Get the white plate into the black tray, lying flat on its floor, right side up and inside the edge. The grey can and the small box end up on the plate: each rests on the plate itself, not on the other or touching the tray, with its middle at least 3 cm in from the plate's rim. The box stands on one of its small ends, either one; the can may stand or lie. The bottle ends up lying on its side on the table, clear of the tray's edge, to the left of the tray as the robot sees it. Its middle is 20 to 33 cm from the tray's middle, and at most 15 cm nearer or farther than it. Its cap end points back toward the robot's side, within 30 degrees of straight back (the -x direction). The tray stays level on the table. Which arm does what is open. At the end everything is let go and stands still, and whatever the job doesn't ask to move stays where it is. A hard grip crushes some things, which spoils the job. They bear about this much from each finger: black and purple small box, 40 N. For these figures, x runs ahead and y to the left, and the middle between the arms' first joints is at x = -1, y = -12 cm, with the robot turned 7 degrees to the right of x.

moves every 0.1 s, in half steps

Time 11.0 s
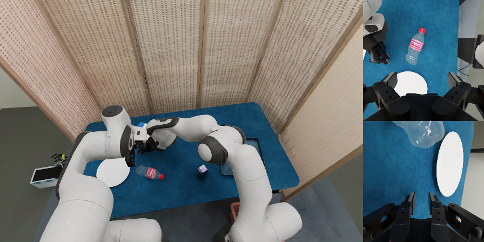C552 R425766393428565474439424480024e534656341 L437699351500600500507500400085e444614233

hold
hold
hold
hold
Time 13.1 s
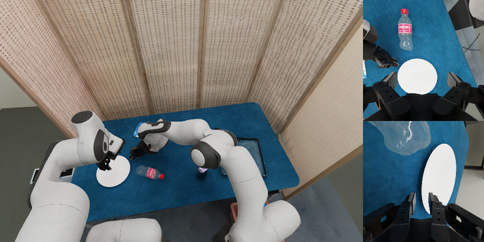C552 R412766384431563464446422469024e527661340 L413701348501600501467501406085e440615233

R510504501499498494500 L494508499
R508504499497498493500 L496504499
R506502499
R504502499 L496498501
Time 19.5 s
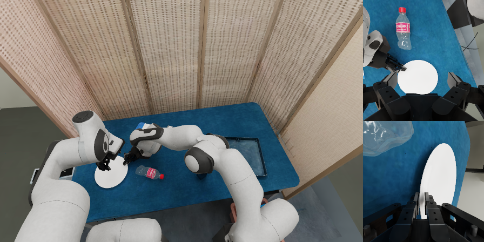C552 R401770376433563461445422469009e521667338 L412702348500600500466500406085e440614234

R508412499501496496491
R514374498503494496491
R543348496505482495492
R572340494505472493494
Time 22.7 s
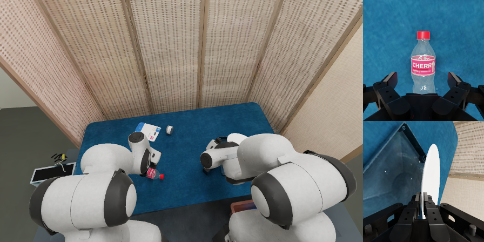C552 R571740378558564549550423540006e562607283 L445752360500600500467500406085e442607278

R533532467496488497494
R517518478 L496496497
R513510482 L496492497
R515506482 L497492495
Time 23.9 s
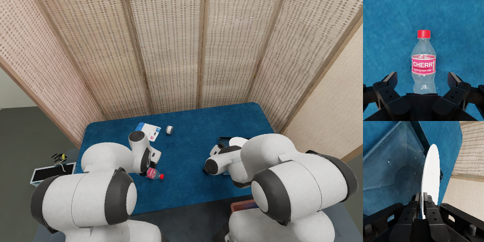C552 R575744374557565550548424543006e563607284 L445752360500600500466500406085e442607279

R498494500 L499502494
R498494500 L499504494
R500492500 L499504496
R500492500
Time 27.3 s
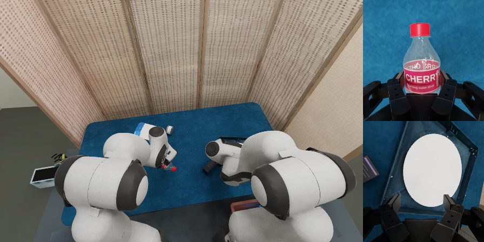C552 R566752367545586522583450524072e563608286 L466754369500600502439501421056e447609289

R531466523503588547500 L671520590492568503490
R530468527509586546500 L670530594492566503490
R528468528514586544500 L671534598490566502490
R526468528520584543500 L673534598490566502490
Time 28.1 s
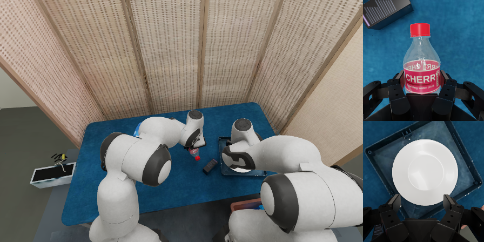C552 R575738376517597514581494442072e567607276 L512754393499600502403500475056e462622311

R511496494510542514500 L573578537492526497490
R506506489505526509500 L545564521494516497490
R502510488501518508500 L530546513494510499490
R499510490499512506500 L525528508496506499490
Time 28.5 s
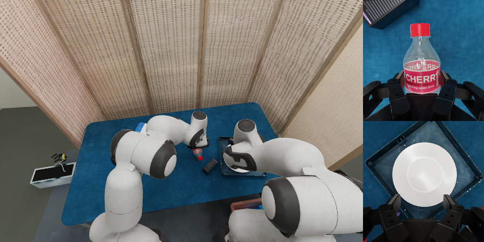C552 R576737375516597516574499433072e567606274 L517761396500600501402500482056e465627318

R499510492499508506500 L523518505496504499490
R501510494497508506500 L522516503
R501510494497508506500 L522518501
R501510494497506504500 L520520501
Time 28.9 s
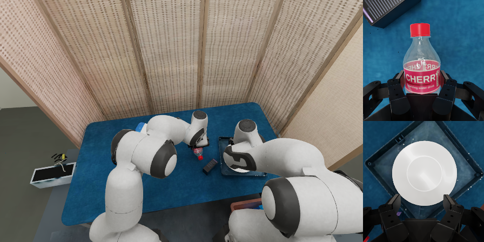C552 R576738375515598516573500431072e567606273 L518761397500600501401500483056e465628318

R501508496 L516518498
R500506498 L512514500
R500504500 L506506501
R500504502
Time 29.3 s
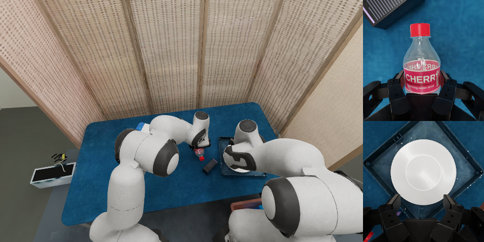C552 R576738374515598515571500430072e567606273 L520764397500600499401499484056e467630321

R500504502 L496494499
R500504502 L496492497
R500504502 L497492495
R500504502 L495494495
R500504502 L495494495
R500504502 L495494495
R500504502 L495494495
R500502502 L495494495
R499502504 L495494495
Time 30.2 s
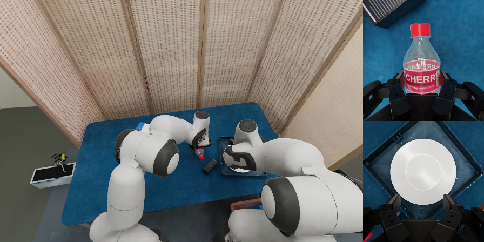C552 R576739374515598515571500430072e567606274 L520764397500600499401500484056e467630321

R499500504 L495496495
R499500504 L495498495
R501498506 L497500495
R501498506 L497500495
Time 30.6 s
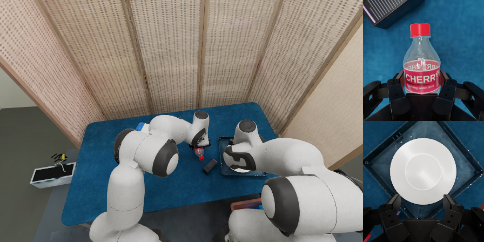C552 R576739374515598515572500430072e567606274 L520763397500600499401500484056e466630320

R501498506
R501498504
hold
hold
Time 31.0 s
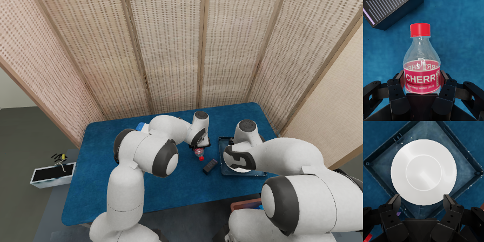C552 R576739375515598515572500430072e567606274 L519763396500600499401499484056e466630320

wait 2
L506520517504502499490
L507540531506504499490
L507558531504504499490
L506574525
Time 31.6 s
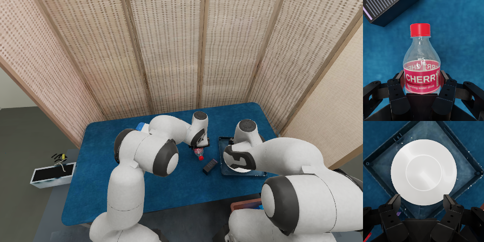C552 R576739375515598515572500430072e567606274 L519765398501600500401501485056e466631321

L509568522
L513552520
L515534522502502502524
L513524522504502503524
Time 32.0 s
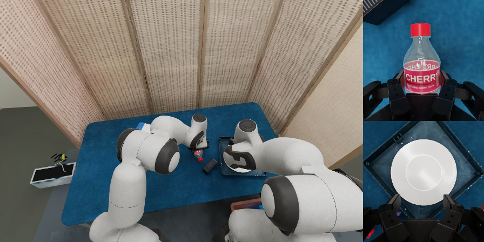C552 R576739375515598515572500430072e567606274 L519769398501600500401501485060e467633323

L513522520502502502524
L512522518502502502515
L508496511499500504500
L502470500495498505500
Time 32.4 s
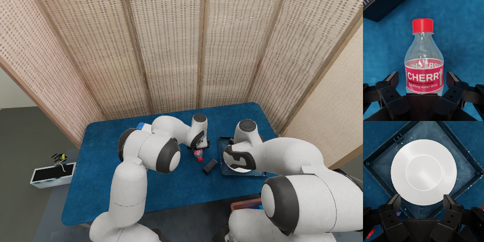C552 R576739375515598515572500430072e567606274 L519771399501600500401501485080e467634324

L494426499495492503500
L490390502494488501500
R472504498507498495500 L457380528496470499500
R444508496511494492500 L426384552496452499500
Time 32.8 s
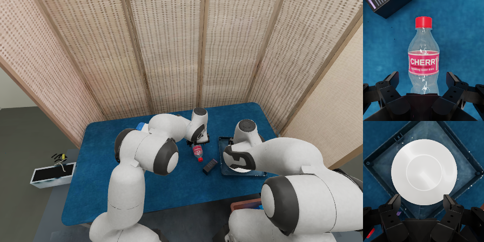C552 R576739375515598515572500431072e567606274 L519762402500600499402500482080e466631322

R391520482518496485500 L390412577496434499500
R353534466523498481500 L367442594496424499500
R336546447526502477500 L361464603496420499500
R335552439524504473500 L367474606496418499500
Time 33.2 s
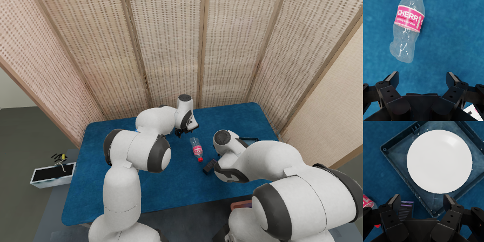C552 R554742371526593526574498433072e560607275 L497749418500600500415500447080e459629322

R360564451524504477500 L377480607496418499500
R382572466523504479500 L387484611494418497500
R419574488516506490500 L408508600494426497500
R445574502508508501500 L424530590496432497500
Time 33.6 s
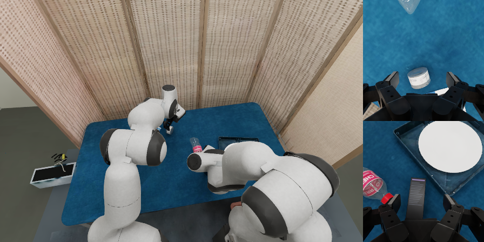C552 R537750364536586537574498433072e555608280 L479746431500600499438499422080e455632326

R470558512501508506500 L456548566498452498500
R490540513499506506500 L481558548500468500500
R498522512 L502542527500480500500
R503508508 L512522516500486498500
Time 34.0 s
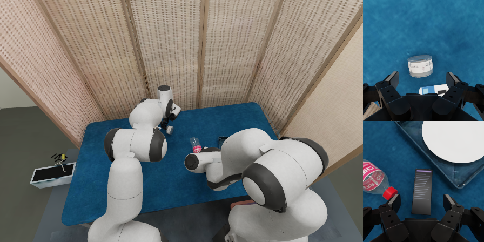C552 R533757365534588534573499431072e558610294 L471754439499600499453499412080e455640333

R505500507504504499500 L513504510500490498500
R505498505507502497500 L511494508500492498500
R506500503 L511492506500492498500
L512494504500494498500
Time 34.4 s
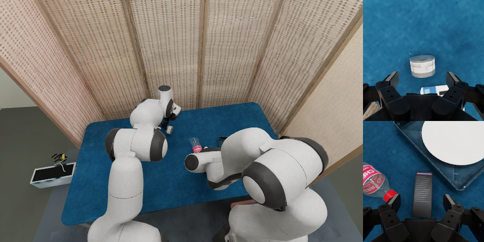C552 R534757366535586536572500431072e558610294 L471754440499600500455500411080e455641333

L510498501
L506500499
R498502498
hold
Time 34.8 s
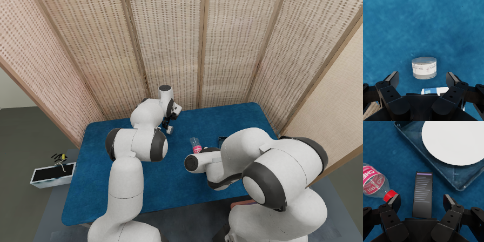C552 R533757365535586537572500431072e558610294 L473753440500600500456500410080e455641333

hold
hold
hold
hold
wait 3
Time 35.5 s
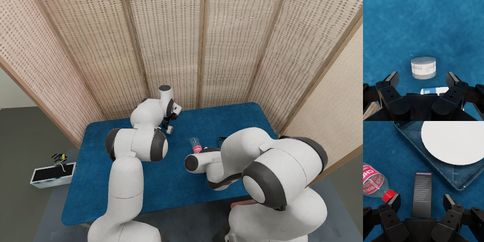C552 R534757365535586536572500431072e558610295 L472754440500600500456500410080e455641334

hold
R502518502 L499522504502498498500
R506536503501502496500 L499546506502494498500
R504562501500504498500 L499576506502492498500
R498584500498508500500 L497598506504490499500
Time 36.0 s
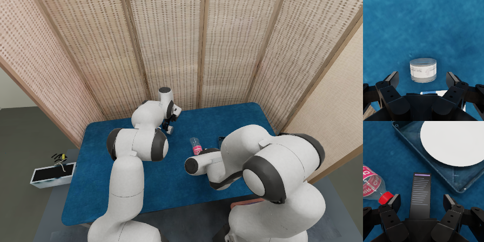C552 R535761366537584539572500431072e560612300 L472759440500600499458499409080e455643335

R492584499496508501500 L497594504504490499500
R490576501495508503500 L499580504505490497500
R488552502495506503460 L499548506502494498462
R489528504498504502460 L501520508504496499462
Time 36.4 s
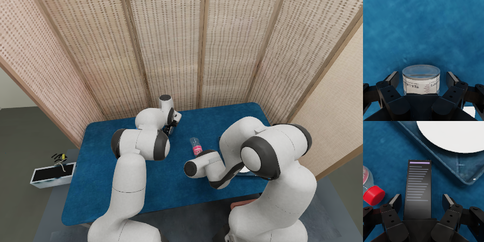C552 R535772365538586535570499428061e563617314 L472772439501600499461499408071e456649339

R493510507500502502460 L501500510504498499463
R495498507502500500469 L501494510504498499478
R497496506502500500485 L499496506504498499486
R497496504502500500489 L499498504504498499486
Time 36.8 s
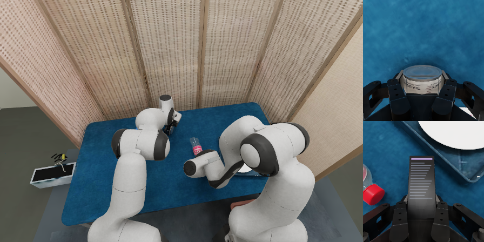C552 R534773365538586535569499428033e563619317 L472772440501600499462500408056e456650339

R490472499499502504489 L499478496500498500486
R485448494499506510489 L498460486496498499490
R492402497494504513490 L512420475
R505358505494498515490 L526384463
R540334518491490517490 L553364443500500502490
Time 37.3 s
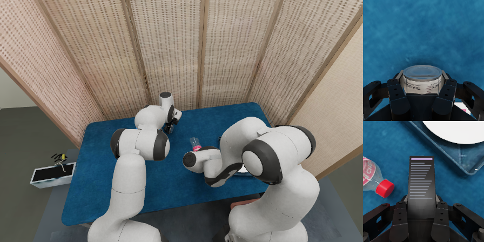C552 R530765365531592525567498426033e562614307 L474765440501600498462498407056e457646337

R571328525493486519490 L574358420
R601352517487484522490e474456266 L592374394
R614376509476482529490e505474317 L597392377501502506490
R612400510466480539490e534484378 L585414379501502506490
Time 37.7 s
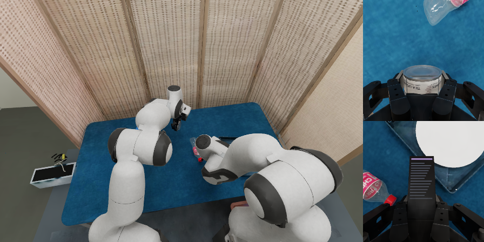C552 R540749368523596517570496429033e559608284 L489748431501600498462499407056e460635327

R605416514456476550490e551490431 L569428389501502508490
R604434519449474557490e555496484 L545444414501502504490
R601446525444472564490e554500532 L530454436504500503490
R598454537440472566490e547508578 L506470456
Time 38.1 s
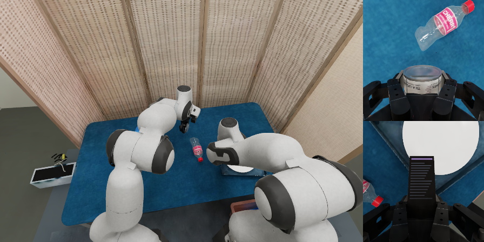C552 R555742368504600495576493436033e564607281 L500740421501600498462499407056e462628320

R592462548440472566490e540520623 L493482469
R590478562440474562490 L485488476
R582496573441478554490 L485490478
R580508574440476548490 L487492480
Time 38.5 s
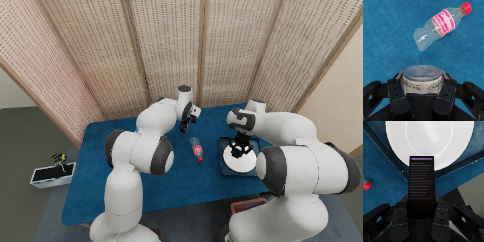C552 R572736370480590461585496447033e570611298 L500738419500600499463499407056e462626318

R582512573439474544490 L491494480
R588516572437474541490 L494500485
R597518571435476541490e569664706 L497504492
R583534565446480535490e569670674 L498506500
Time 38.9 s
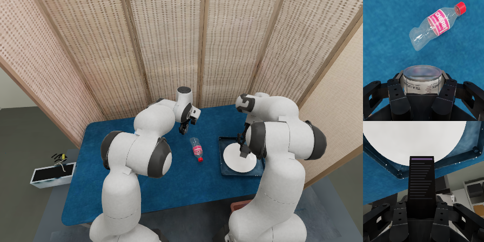C552 R584738375473569433590494457033e574624324 L499737417500600500462500407056e461624316

R568550561455484532490 L499506506
R534558556474490526490 L501504508
R509554550489492523490 L503502508
R496528542500494516490 L503502507
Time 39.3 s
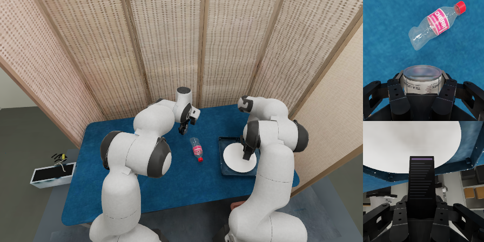C552 R593748379471549418592493463033e582647343 L498738417500600500462499407056e460624316

R493498533506496513490 L505502507
R494476527510498512490 L503502507
R498468524510498512490 L503502507
R497470520510498512490 L503502507
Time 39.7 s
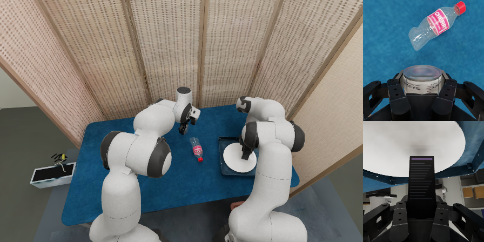C552 R592751382471548417593494464033e582651345 L498738417500600500462500407056e460624316

R498474516510498512490 L503502507
R496478512509500509490 L503504507
R497482508507502507490 L501504506
R498488502503502505490 L501504504
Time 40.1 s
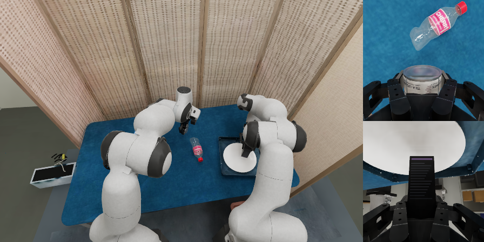C552 R592749384470550418594498465033e583651345 L499738417500600500462500407056e461624316

R496494499
R494500497
R493504495
R493506495
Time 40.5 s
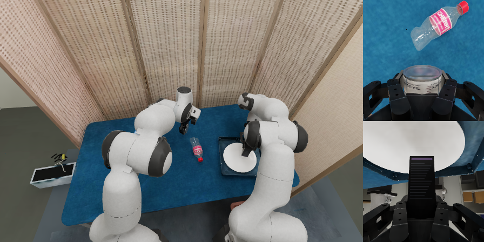C552 R592748384470550419594500465033e583650344 L499738418500600500462500407056e461625317

R495506495 L499498496
R496504497 L499498496
R496504499 L499498496
L499498496
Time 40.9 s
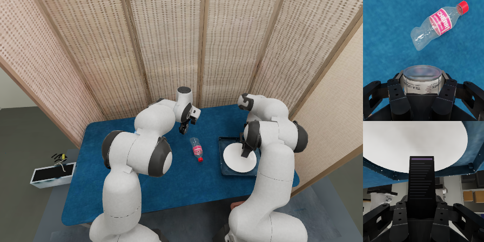C552 R592748383469549419594500465033e583650344 L499738418500600500462500407056e461625317

L499498496
hold
hold
R497528506502500498490
R495554509504502499490
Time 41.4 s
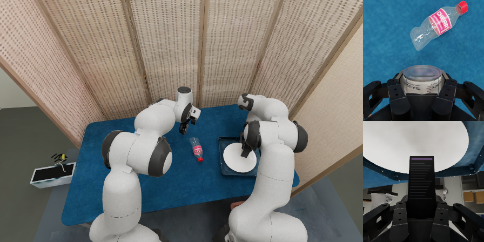C552 R591749384469550419593501464033e583650344 L499738418500600499462499407056e461625317

R491570507
R491578505
R493560503
R497542504
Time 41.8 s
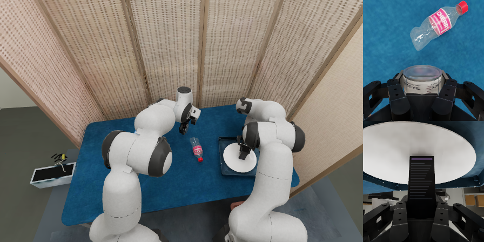C552 R590757383468551420593501464033e583653346 L499738418500600499462499407056e461625317

R499520506500500500529
R501512508500500500529
R501510508500500500529
R501508506500500500517
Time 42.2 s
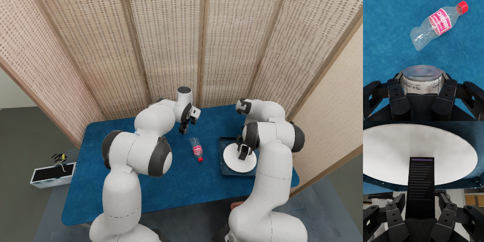C552 R590758383468551420593501464060e583653346 L499738418500600499462499407056e461625317

R500480502496500499505 L521502493
R499452496494500501500 L544506486502500498490
R505410495494498499500 L589516471504500501490
R513374496498498498500 L628524456
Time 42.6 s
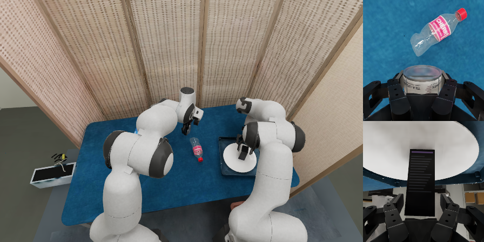C552 R589753382468549419593501464062e583651345 L505738415500600500462499408056e463625316

R548366503516498490523 L656534446
R580372508529496482523 L670544442
R616396497544496476520 L670554442
R638420484552494475507 L667558450
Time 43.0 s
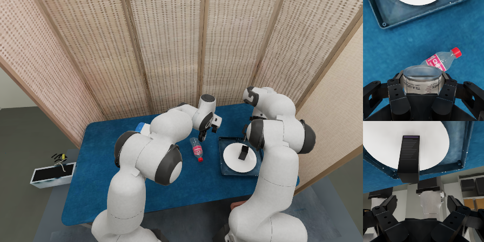C552 R600736387472563428593499463085e583639337 L529741403499600500461500408056e470626314

R654450472558494474500 L665560454
R663470463562494475500 L664558458500496500490
R643502461558494478500 L664558458
R619522461551492481500 L664560458500496502490
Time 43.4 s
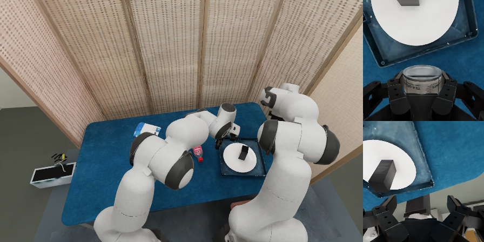C552 R624733386481586452593500462085e584626323 L553747392499600500462500408056e480632314

R568538466532494487500 L644568469
R526544472517494492500 L627578478
R501532480507494497500 L589578497500496498490
R496516489502492498500 L559578509499494496490
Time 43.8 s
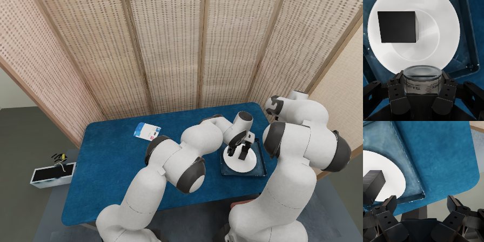C552 R630738383483591462592500461085e585622318 L569753385498600500462499408056e489639315

R499502496502492498500 L532558519499494496490
R502494498502492498500 L521538523501496496490
R502492498502494498500 L517522521501496496490
R503492496500494498500 L515514518501496494490
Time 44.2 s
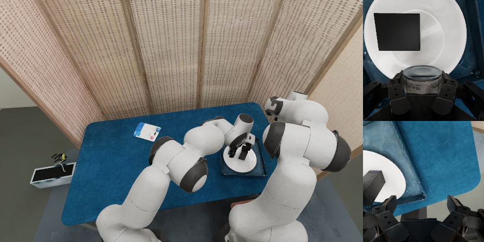C552 R629739382484591462593501462085e585621318 L571759386498600499463499407056e491644317

R503492496500494498500 L514514514
R503494494 L512516512
R503498494 L511516510
R503500494 L511516508
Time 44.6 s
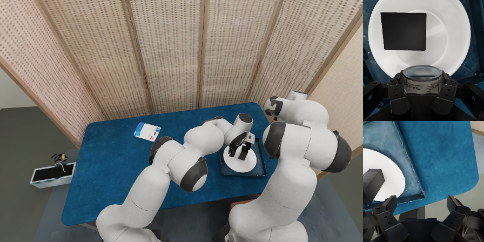C552 R629738382485591462593500464085e585621317 L572760388499600500464500407056e491645317

R503502496 L510510503
L506504501
L504498499
L500494498
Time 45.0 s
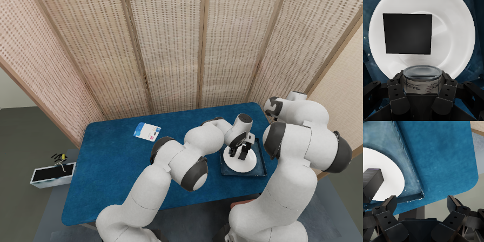C552 R629739382486591462594500465085e585621316 L573761388500600500464500407056e492647318

L499494496
L497496495
L497496495
L497496495
L497496495
L497496495
L497496495
L502512498502500500490
L510528499
L512542500
